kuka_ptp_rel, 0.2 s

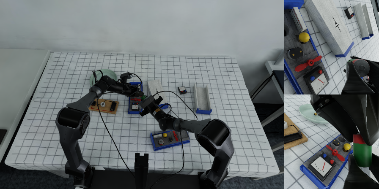R joints 46 107 -51 26 -34 -36, 379 22 112, 80 48 -37, 59 -74 31, 26. L joints -13 106 -76 -60 53 34, 392 51 143, 18 -74 -64, -33 -66 67, 26. Camera -133 21 928, 55 2 -83, 5 -100 1

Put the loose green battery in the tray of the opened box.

R: GRIP(38.8)
L: GRIP(19.3)
